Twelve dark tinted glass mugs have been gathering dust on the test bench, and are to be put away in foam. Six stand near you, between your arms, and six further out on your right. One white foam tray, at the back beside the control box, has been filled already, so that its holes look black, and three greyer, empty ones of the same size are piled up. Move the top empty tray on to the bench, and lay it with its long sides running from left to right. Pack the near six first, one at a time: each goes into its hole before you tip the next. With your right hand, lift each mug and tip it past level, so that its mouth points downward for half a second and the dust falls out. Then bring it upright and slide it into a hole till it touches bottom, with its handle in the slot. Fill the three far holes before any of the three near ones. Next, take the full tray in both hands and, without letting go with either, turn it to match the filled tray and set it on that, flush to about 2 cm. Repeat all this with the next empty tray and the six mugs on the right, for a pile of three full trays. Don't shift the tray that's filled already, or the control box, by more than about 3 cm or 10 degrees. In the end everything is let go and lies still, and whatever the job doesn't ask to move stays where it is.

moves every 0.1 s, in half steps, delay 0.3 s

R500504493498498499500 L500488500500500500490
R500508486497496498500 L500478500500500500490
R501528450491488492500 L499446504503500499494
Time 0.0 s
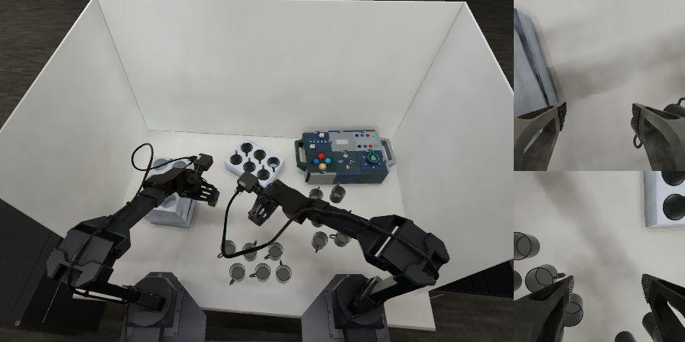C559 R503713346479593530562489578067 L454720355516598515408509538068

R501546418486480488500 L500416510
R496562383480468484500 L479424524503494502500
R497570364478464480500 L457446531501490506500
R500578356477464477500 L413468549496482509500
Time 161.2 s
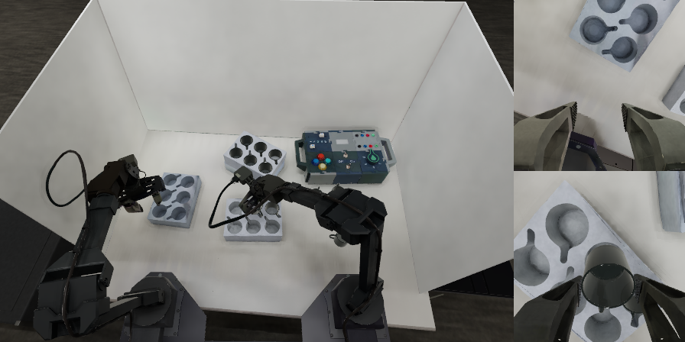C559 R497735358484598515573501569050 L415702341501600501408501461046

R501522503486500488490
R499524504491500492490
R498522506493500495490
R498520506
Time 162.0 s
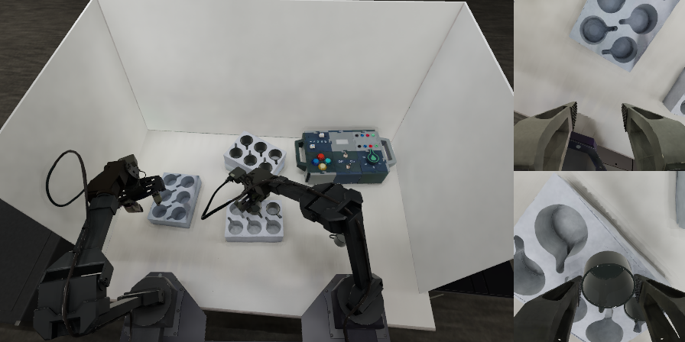C559 R496741359496600501573502568050 L415702341501600501408501461046

R497504505
hold
hold
hold
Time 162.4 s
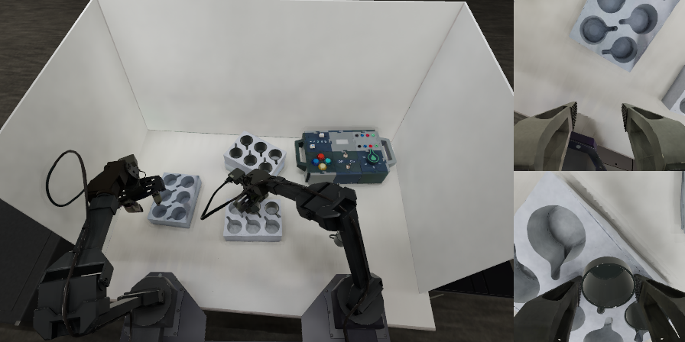C559 R495744360496600501573503568050 L415702341501600501408501461046

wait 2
R502502501502500501514
R502502501502500501508
hold
R504500498
R504500498
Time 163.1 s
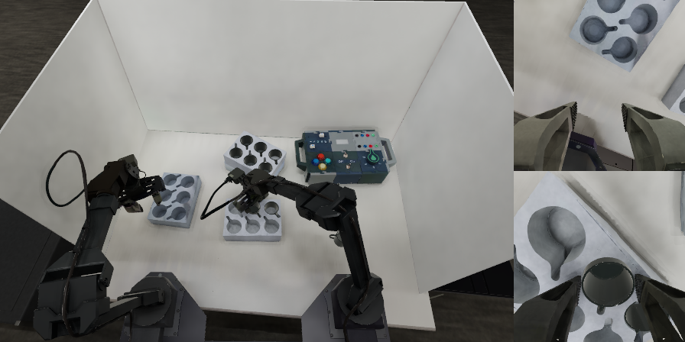C559 R494744361495600501573503568055 L415702341501600501408501461046

R503500495
R503500495
R504494498499500497510
R504488498499500497510
R509474497500500500506
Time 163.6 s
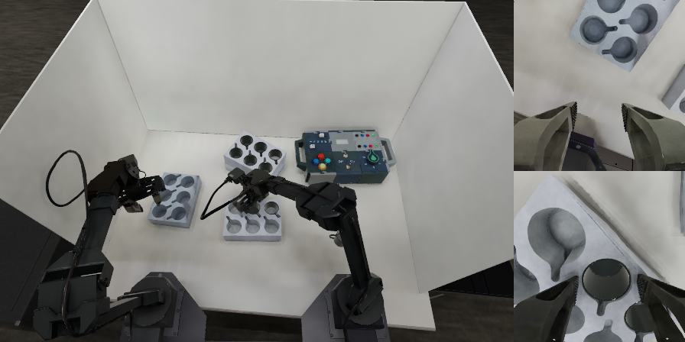C559 R494744361495600502573503568057 L415702341501600501408501461046

R514458497
R547460484502502501500
R583474472
R617486461501504498500
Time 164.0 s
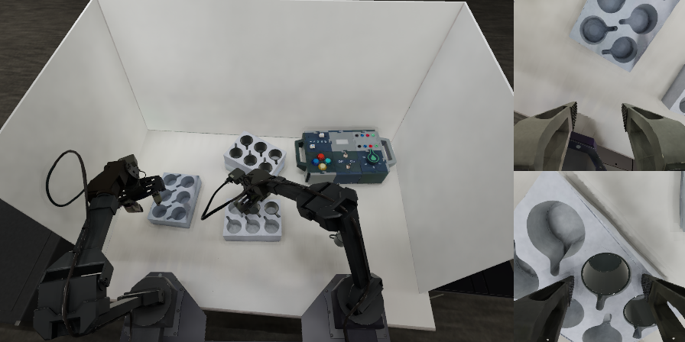C559 R496743360496600501572502569067 L415702341501600501408501461046

R636492455
R645496449
R647498449501504498500
R647500446
